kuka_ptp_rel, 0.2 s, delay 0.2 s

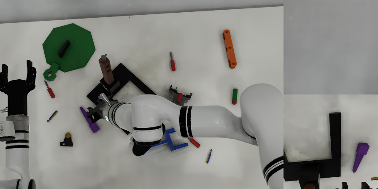R joints 72 111 -152 -71 43 47 -124, 376 100 96, 37 39 -84, -63 77 8, 27. L joints -23 -119 158 11 -83 72 -12, 489 300 148, 100 2 -1, 2 -99 14, 62. Camera 111 -3 1038, 29 -3 -96, -9 -100 0

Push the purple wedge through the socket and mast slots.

R: PTP_REL {A1 0.43, A2 1.41, A3 0.04, A4 2.12, A5 0.88, A6 -0.74, A7 -0.80}
R: GRIP(26.9)
